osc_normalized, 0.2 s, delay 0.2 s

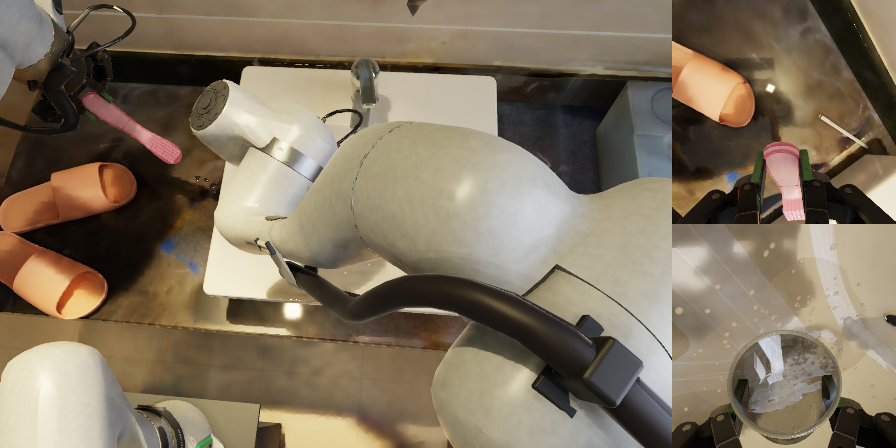R 419 52 96, 4 -43 -90, 82 -50 28, 69. L 502 445 236, 20 9 -98, 83 -55 11, 32. Camera 82 0 918, 34 7 -94, 9 -100 -4

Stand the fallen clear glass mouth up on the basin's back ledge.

[0.000, 0.000, 0.000, 0.000, 0.000, 0.000, 0.36, 0.000, 0.000, 0.000, 0.000, 0.000, 0.000, 1.00]
